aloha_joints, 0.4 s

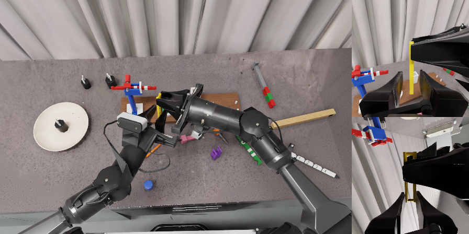R joints 30 83 -77 84 37 105, 322 33 315, 41 90 -11, -88 43 21, 17. L joints -52 69 -59 77 29 -86, 313 46 265, 89 -41 -22, -40 -91 7, 27. Camera 2 9 852, 45 -1 -89, -3 -100 0
[-0.913, 1.210, -1.031, 1.338, 0.512, -1.495, 0.27, 0.530, 1.444, -1.337, 1.471, 0.647, 1.839, 0.17]

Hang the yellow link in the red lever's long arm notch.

[-0.908, 1.200, -1.035, 1.333, 0.503, -1.497, 0.27, 0.530, 1.444, -1.337, 1.471, 0.647, 1.839, 0.00]
